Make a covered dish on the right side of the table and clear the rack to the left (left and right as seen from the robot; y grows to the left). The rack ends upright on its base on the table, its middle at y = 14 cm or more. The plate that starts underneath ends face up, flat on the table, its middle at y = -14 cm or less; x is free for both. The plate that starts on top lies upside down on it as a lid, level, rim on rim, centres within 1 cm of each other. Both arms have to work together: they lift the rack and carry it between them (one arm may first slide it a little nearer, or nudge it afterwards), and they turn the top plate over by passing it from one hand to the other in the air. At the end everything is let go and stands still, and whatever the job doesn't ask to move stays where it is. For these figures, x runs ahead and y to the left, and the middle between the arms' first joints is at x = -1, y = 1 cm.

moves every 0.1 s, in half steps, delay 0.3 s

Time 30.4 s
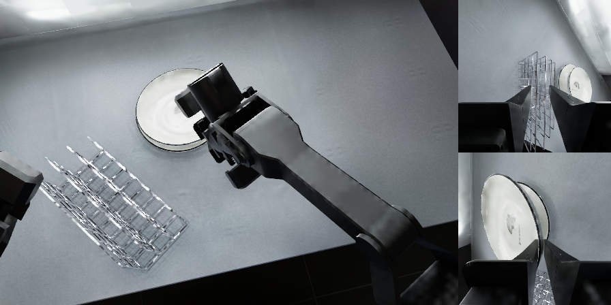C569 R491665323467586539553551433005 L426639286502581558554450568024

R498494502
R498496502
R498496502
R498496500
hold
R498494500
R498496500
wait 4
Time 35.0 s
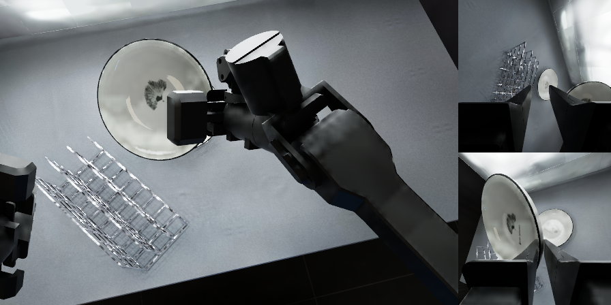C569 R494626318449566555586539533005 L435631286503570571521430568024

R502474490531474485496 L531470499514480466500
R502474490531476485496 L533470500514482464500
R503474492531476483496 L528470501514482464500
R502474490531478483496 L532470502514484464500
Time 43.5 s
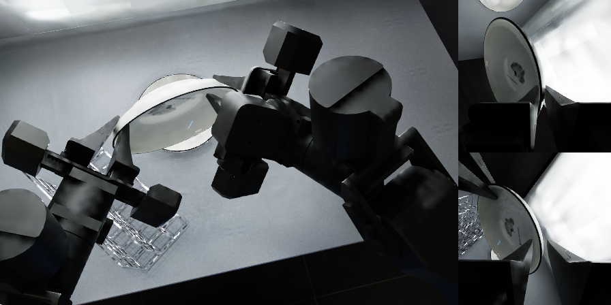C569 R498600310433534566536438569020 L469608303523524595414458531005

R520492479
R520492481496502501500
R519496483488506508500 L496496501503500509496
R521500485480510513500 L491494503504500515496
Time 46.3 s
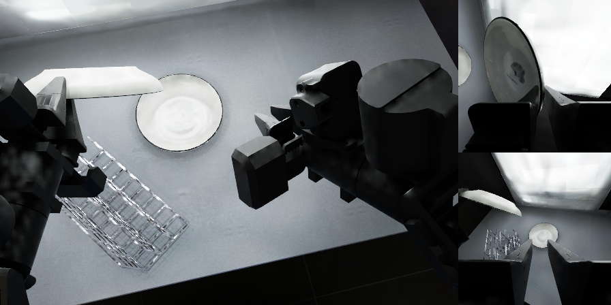C569 R512603302445555563583524551020 L455595309507516598486402517005

R504502501488512508500 L493496505502500513496
R506504501484514511500 L493494503502500514496
R506506499482516511500 L494492501502500514496
R506504499484516511500 L498496502501500508496
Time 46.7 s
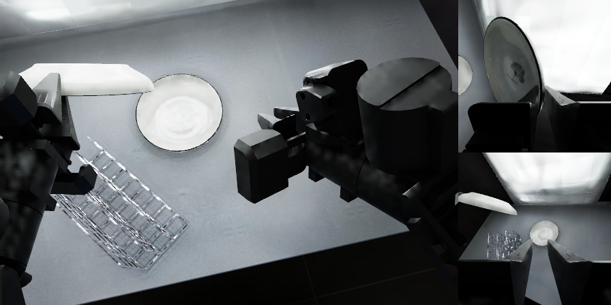C569 R513603302446556563584530545020 L453594310506516599493402516005

R504502499486514510500
R502502500493508505500
hold
hold
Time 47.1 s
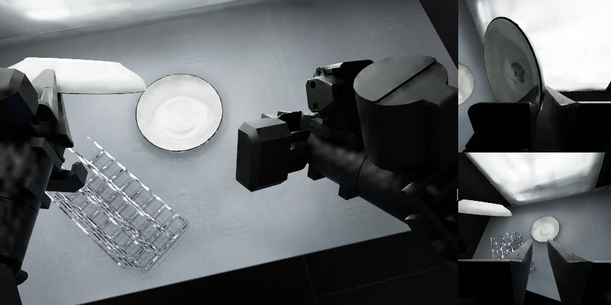C569 R514604301449559562586541532020 L452593310505515599501401515005

hold
hold
hold
hold
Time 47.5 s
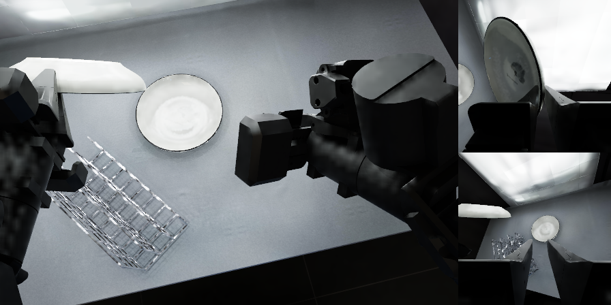C569 R514604301449560562586543529020 L452594310505515599501401515005

hold
R497506504498500502500
R489520514493506505500
R476538530486512512500
R466562543477518514500
R458582552473524518500
R456600555470528521500
R452612553468532523500
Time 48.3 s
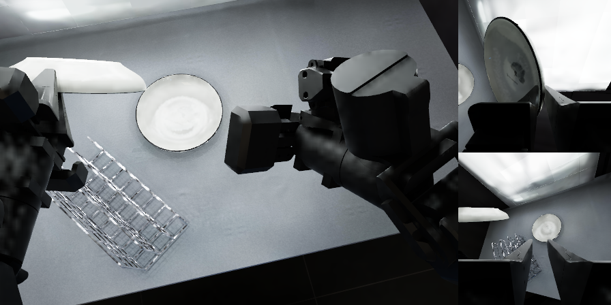C569 R510611306450562561585550518020 L452594310505515599501401515005

R455622549465536524500
R458630541463538524500
R466634533466536522500
R472630523468536521500
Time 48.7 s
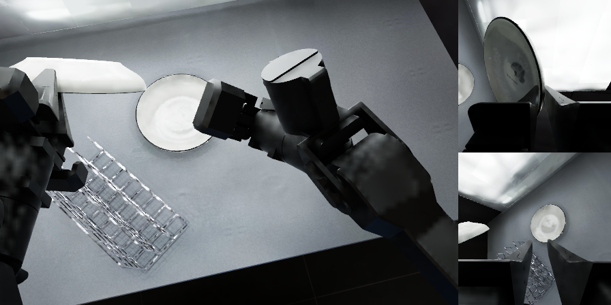C569 R501633316454568557577563488020 L452594310505515599501401515005

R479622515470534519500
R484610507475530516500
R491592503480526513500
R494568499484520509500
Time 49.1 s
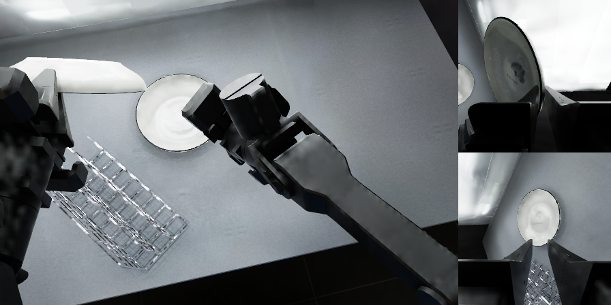C569 R495656320457573552563566459020 L452594310505515599501401515005

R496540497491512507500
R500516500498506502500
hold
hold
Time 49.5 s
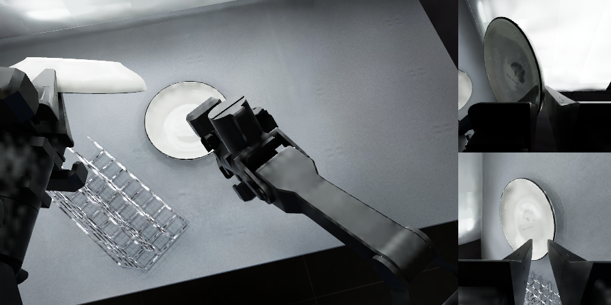C569 R493673320459577550548564440020 L452594310505515599501401515005

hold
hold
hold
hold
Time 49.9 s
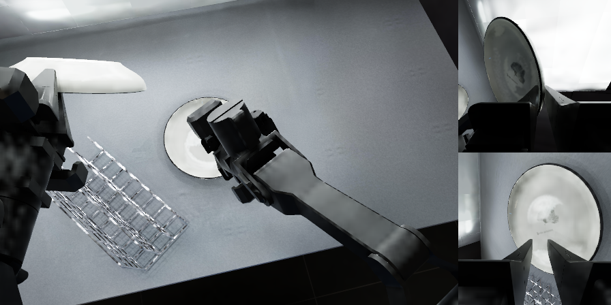C569 R493674320460577550548564440020 L452594310505515599501401515005

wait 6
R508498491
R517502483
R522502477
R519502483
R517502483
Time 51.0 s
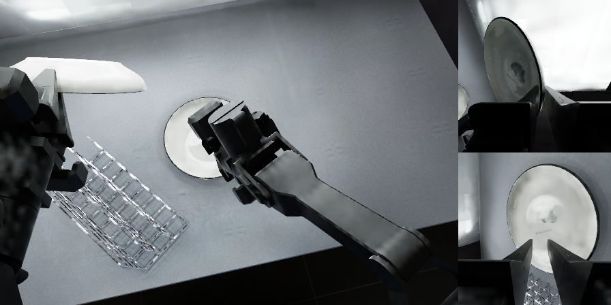C569 R494674319460577550548564440020 L452594310505515599501401515005

R518498481
R520500481
R517502483498502500500
R515502484
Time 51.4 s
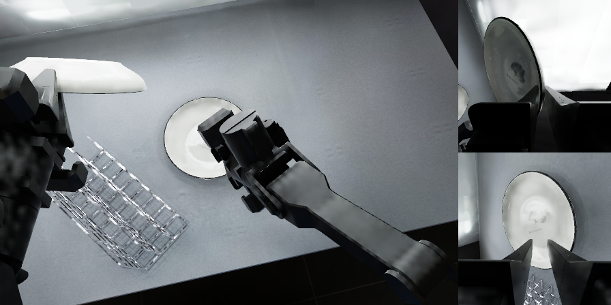C569 R498674315460577550547564440020 L452594310505515599501401515005

R513500486
R513500486
R513502486
R510500490
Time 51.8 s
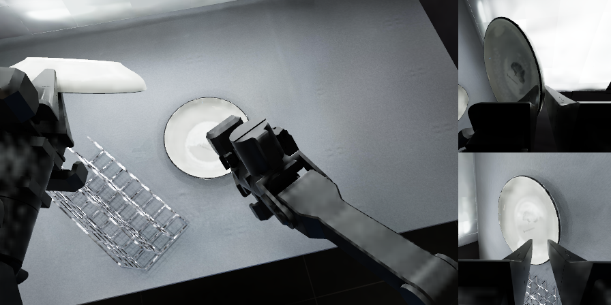C569 R502674312461577550547564439020 L452594310505515599501401515005

R510500492
R508498491
R507498493
R505500493
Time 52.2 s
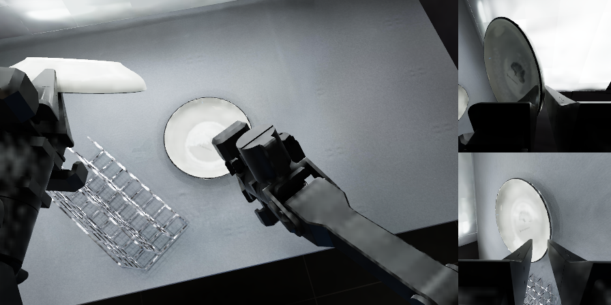C569 R503674310461577550547564439020 L452594310505515599501401515005

R507500493
R507502493
R505500493
R505502493
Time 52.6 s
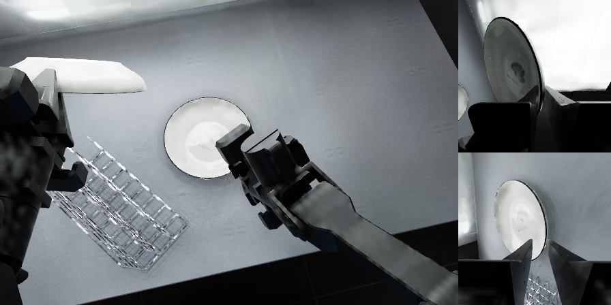C569 R505674309461577550547564439020 L452594310505515599501401515005

R505500493
R507500493
R507500493
R507500493
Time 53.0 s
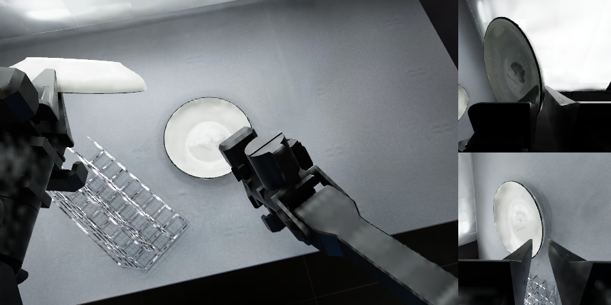C569 R506674308461577550547564439020 L452594310505515599501401515005

R505500493
R503498496
hold
hold
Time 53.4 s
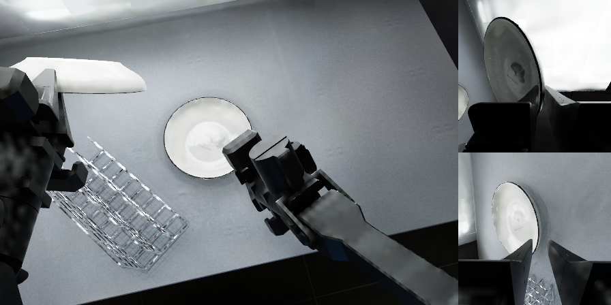C569 R508674306461577550547564439020 L453594310505515599501401515005

hold
R495510505
R490520510500500502500
R489524514
R487522514498502502500
R490520512
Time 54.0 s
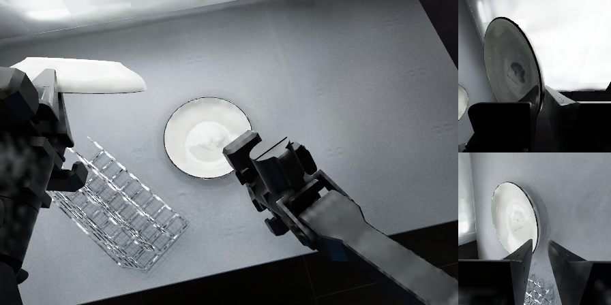C569 R507675307460577550547564439020 L453594310505515599501401515005

R491518515
R491520515
R494516511
R492512509500500500496
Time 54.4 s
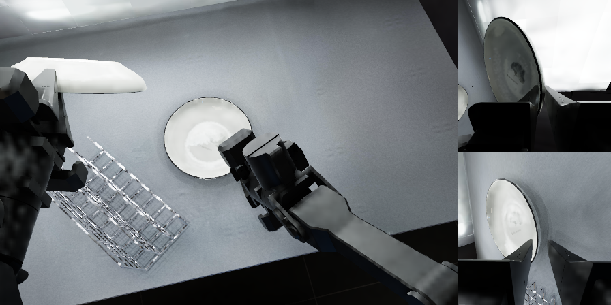C569 R505679309460577550545564438020 L453594310505515599501401515005

R492514509
R495510507
R497502504500500500488
R500498500500500500484
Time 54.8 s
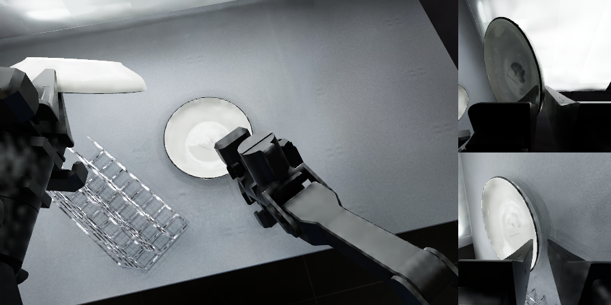C569 R503683312461577550545563438013 L453594310505515599501401515005

hold
hold
hold
R500494500
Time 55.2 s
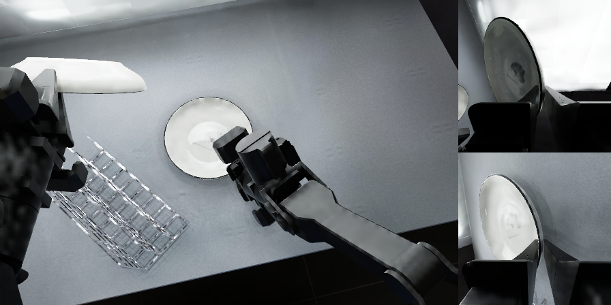C569 R503683312460577550546563438005 L453594310505515599501401515005

R500486500
R500470500
R500458502
R499458504
R499464504
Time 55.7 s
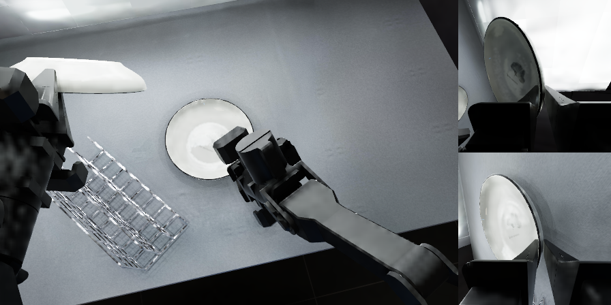C569 R503681312461578549546562437005 L453594310505515599501401515005

R498480502
R498490502
R497494504
R497496504
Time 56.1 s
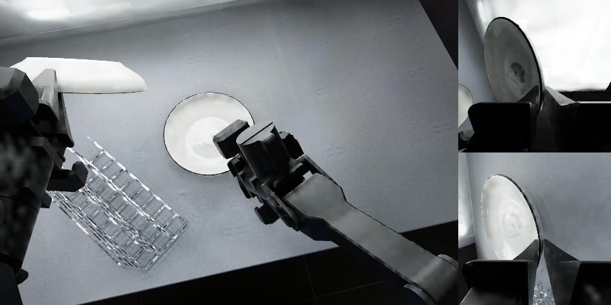C569 R503676312461578549546562437005 L453594310505515599501401515005

R500496502
R498494502
R497494504
R499494504
R500494502
R497494504
R498496502
R498494502
R497494504
R499494504
R497494504
R498496502
R498494502
R499494504
R500496502
R498494502
R499496504
R497494504
R497494504
R500494502
R500494502
R497496504
R508494499
R534486490502506500496
R569482476504512501496
R596482462504516501496
R609492448502520500496
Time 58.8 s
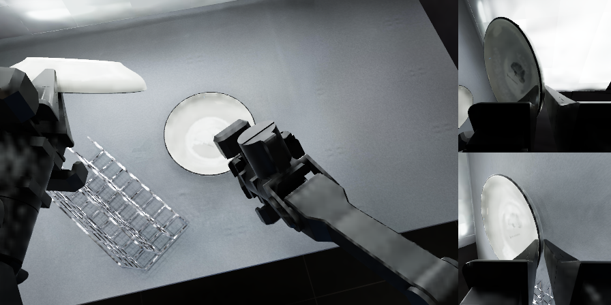C569 R505675311461578549546562437005 L452594310505515599501401515005

R610500440502522500496
R602512437502520500496
R587518442502518500496
R565520452502514500496
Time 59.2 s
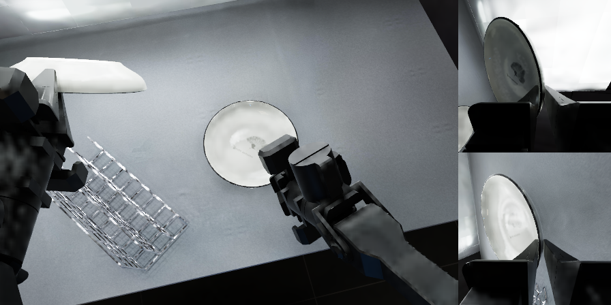C569 R527673300468577555537563432005 L452594310505515599501401515005

R539512472502510500496
R514504490
hold
R499494504
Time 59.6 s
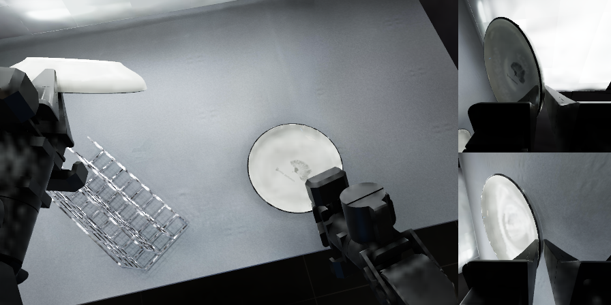C569 R541677291474577558530563429005 L452594310505515599501401515005

R500496502
R500496502
R499494504
R499494504
R499494504
hold
R498496502
R499496504
R500496502
R499494504
R497496504
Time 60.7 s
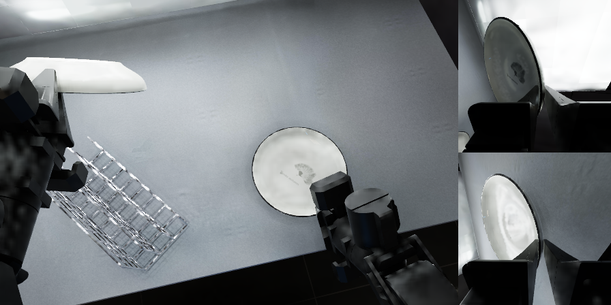C569 R541677290474577558530564429005 L452594310505515599501401515005

R497494504
hold
hold
R499496504
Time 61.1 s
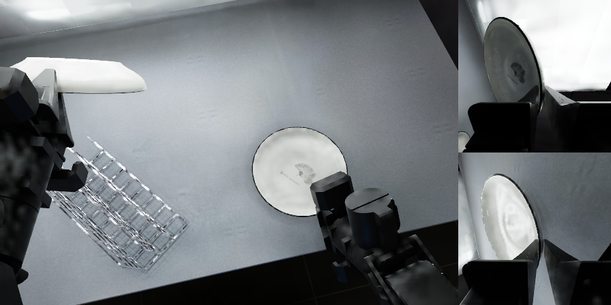C569 R541677290474577558530564429005 L452594310505515599501401515005

R499496504
hold
hold
R500496502
R500508502
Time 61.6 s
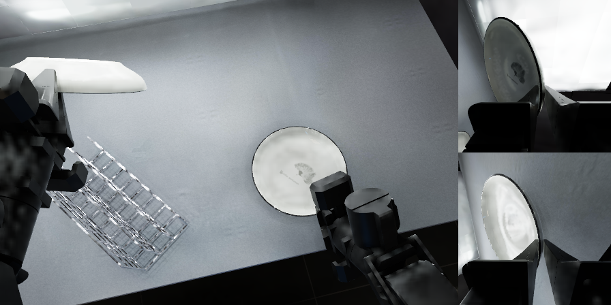C569 R541677291474577558530564429005 L452594310505515599501401515005

R500518502
R500528500
R500528502
R500518502
R500510502
R498506502
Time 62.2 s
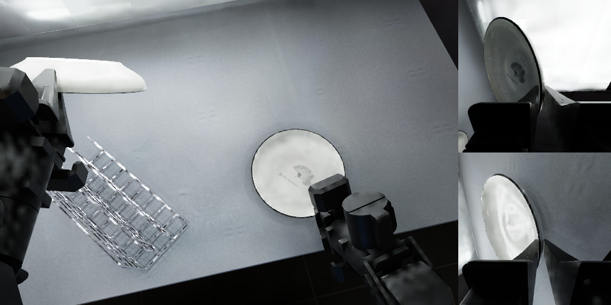C569 R541681291474577558530564429005 L452594310505515599501401515005

R500506500500500500514
R500502500502500500512
R500498500502500500511
R500502498500500500495
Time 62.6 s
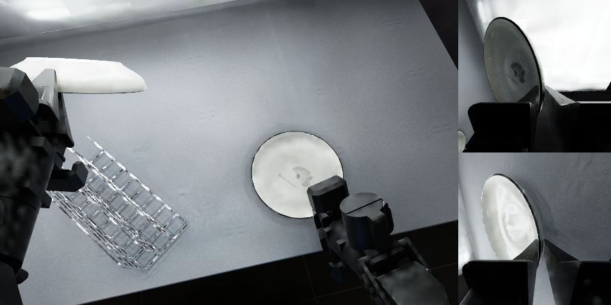C569 R541683291474577559530564429005 L452594310505515599501401515005

R500502498
hold
hold
hold
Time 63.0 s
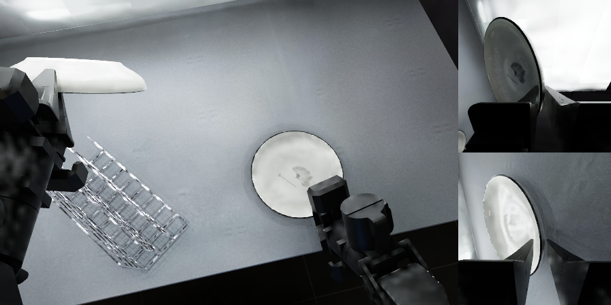C569 R541683291474576560529565430017 L452594310505515599501401515005

R504490490
R507480483
R510466475500500500506
R511460473500500500506
R507460481500500500517
R504464489500500500513
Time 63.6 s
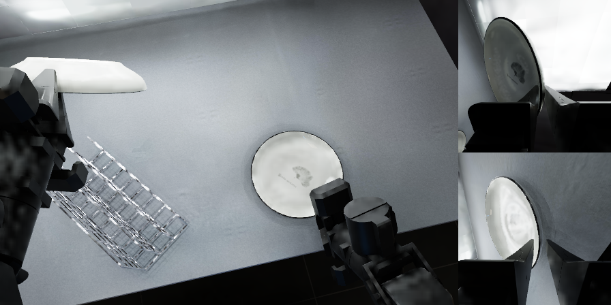C569 R542679288474576560529565430018 L452594310505515599501401515005

R501464496500500500522
R500468498500500500513
R500474500500500500517
R500478500500500500506
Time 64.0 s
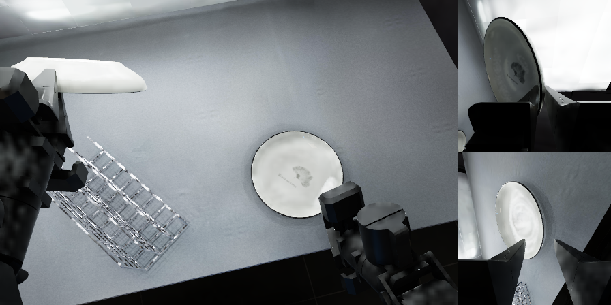C569 R543672285474576559529565430043 L452594310505515599501401515005

R500488500500500500505
hold
hold
hold
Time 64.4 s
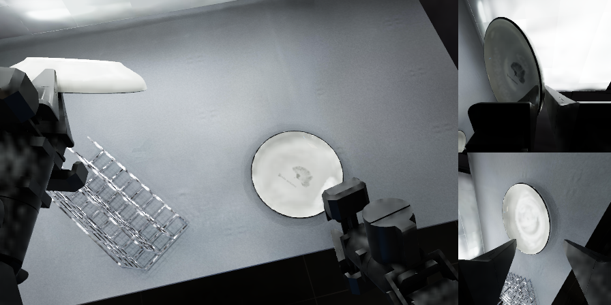C569 R543667285474576560529565430060 L452594310505515599501401515005

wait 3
R500498502
R501494506497498495500
R502484514495496491500
R500482522492494488500
R499476530490492486500
R499474538487490483500
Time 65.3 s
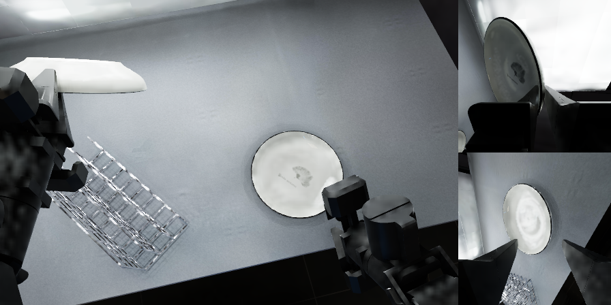C569 R543666287475578558532563429059 L452594310505515599501401515005

R500476545485488481500
R501478551483486481500
R502482557481486478500
R503488562479484480500
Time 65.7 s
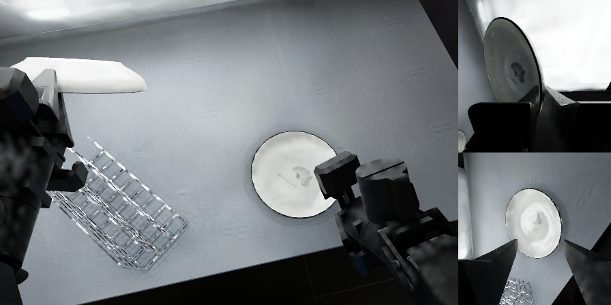C569 R543661294481585549543552426059 L452594310505515599501401515005

R505494564479484482500
R505500564477482482500
R507508564476482484500
R512514561478482486500
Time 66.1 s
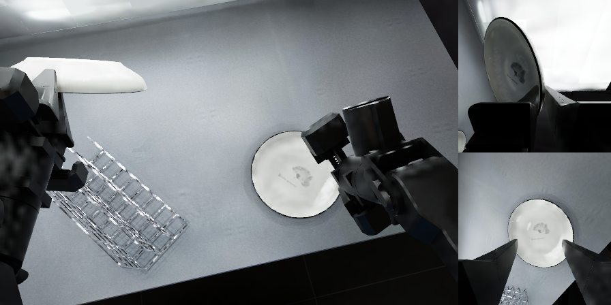C569 R544659306489593535557535425059 L452594310505515599501401515005

R512522557478482488500
R511526553478482488500
R512528545479484490500
R514528539483486493500
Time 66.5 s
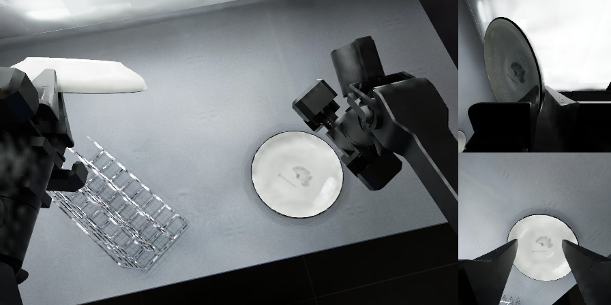C569 R545661317495598520567518429059 L452594310505515599501401515005

R513528533485488495500
R510524526486490498500
R507516517490492498500
R505510509494496499500
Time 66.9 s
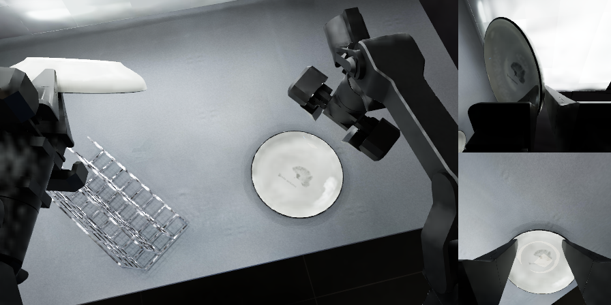C569 R548667325499600506576505435059 L452594310505515599501401515005

R503504505
hold
hold
hold
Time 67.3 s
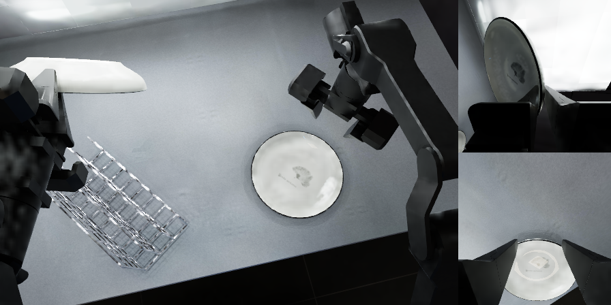C569 R549670328500600499578499438059 L452594310505515599501401515005

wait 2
L504502503
L519510509502504498496
L539526521502510500496
L562544531502516500496
L582556533504518499496
L598564529506522499496
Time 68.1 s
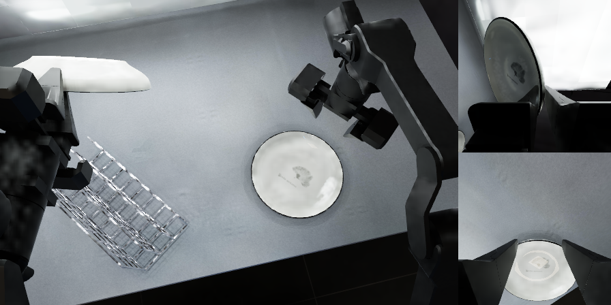C569 R549670329500600499578499438059 L456596312508514599501401514005

L610572523506524499496
L620578511506526499496
L625582495506528499496
L627584482506530499496
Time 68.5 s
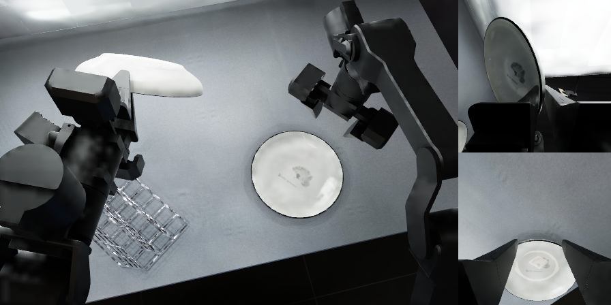C569 R549670329500600499578499438059 L475608318523511597502401510005

L624586467504530499496
L613580455505528497496
L603572445505526497496
L589564442505524497496
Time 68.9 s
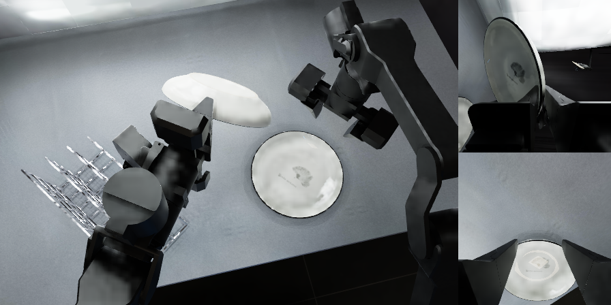C569 R549670329500600499578499438059 L497623315539507592502400507005

L573556442505520497496
L556544449505516497496
L539532460502512498496
L522518477500506500496
